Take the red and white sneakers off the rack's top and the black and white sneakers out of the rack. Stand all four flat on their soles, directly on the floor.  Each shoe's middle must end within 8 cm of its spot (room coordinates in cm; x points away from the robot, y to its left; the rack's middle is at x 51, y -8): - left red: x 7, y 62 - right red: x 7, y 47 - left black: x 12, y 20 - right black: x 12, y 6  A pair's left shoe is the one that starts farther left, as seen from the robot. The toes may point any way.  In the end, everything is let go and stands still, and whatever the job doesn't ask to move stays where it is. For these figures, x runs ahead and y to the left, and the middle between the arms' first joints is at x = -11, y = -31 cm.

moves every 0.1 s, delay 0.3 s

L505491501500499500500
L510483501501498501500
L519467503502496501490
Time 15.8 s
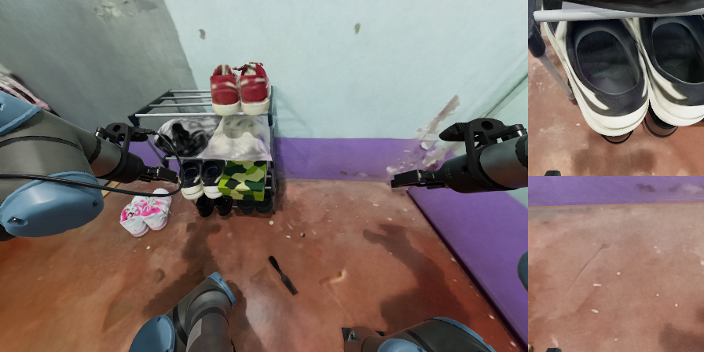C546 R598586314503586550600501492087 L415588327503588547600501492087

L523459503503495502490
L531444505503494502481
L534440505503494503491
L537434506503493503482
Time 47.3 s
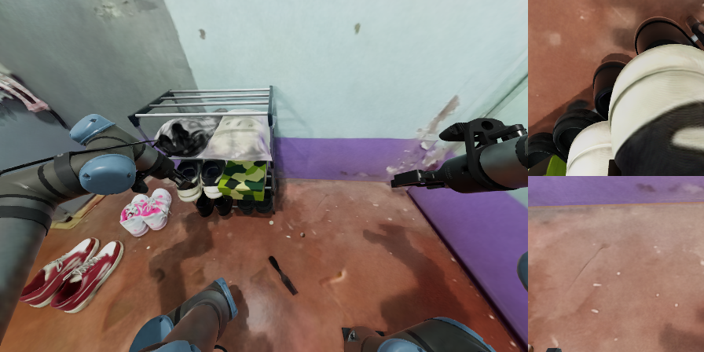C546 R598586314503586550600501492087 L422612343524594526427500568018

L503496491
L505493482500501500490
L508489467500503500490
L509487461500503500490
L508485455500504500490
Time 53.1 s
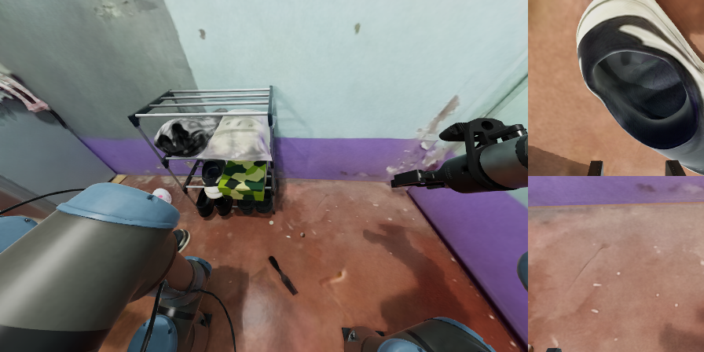C546 R598586314503586550600501492087 L365646287539592506470506595041

L550460550507463498500
L549460548506465497500
L547462547506466497500
L543466543506469497500
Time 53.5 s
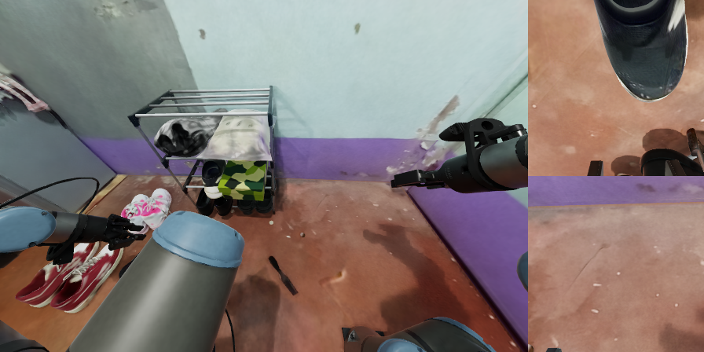C546 R598586314503586550600501492087 L385629308531589534425500567041

L539469539505471498500
L535472534505474498500
L533473533504476498500
L533476532504478498500
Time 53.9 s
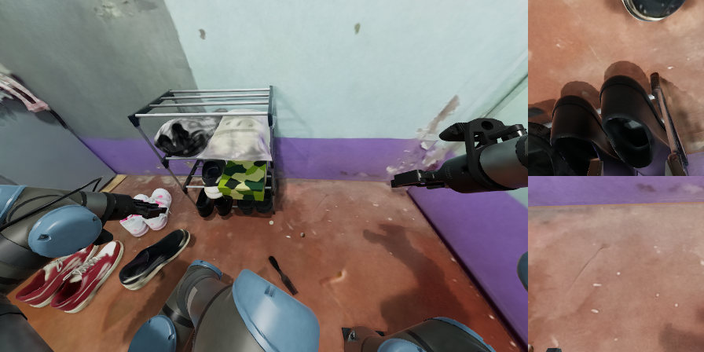C546 R598586314503586550600501492087 L399617323518585549407499535041

L533477534504479498500
L534485538503482499500
L535491541502486499500
L530499536501493500500
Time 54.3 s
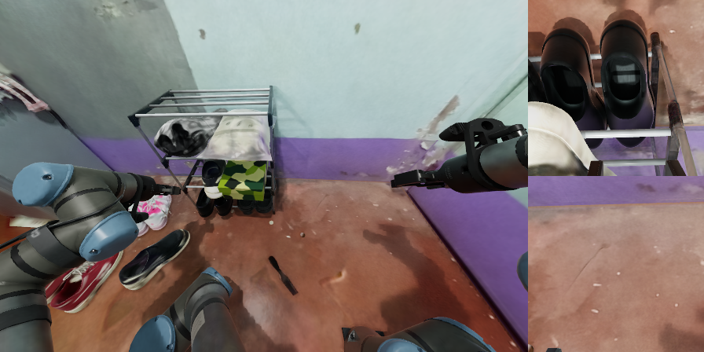C546 R598586314503586550600501492087 L411607335504582557400500506041

L523502528
L511503514
L505501506
hold
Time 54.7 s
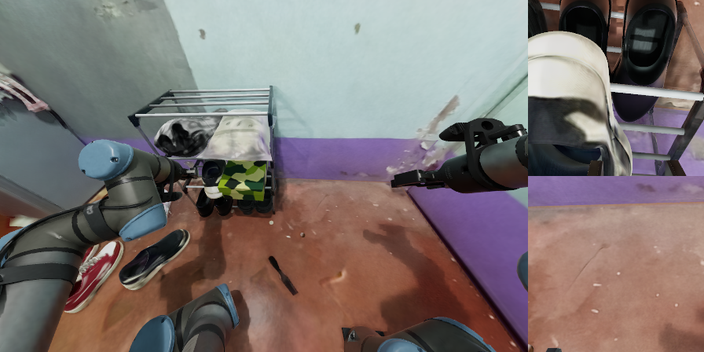C546 R598586314503586550600501492087 L422604348495580559400501490041

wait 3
L503507507500498498500
L507514513500496497500
L507523519500495497500
L506526519500497498500
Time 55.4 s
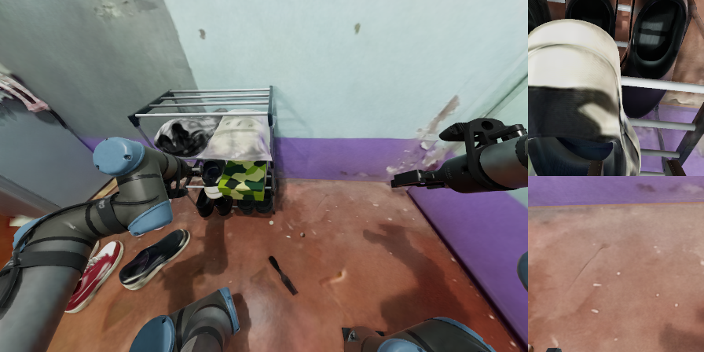C546 R598586314503586550600501492087 L424605351495580559400501490041

L502526519
L501524517
L499522515
L499522514
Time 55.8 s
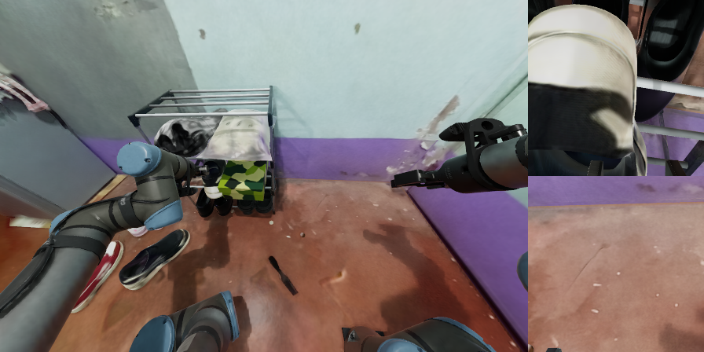C546 R598586314503586550600501492087 L426613358495580560401505486041

L498514509500499500460
L498507503500500500460
L498502499500500500462
L498502499500500500479
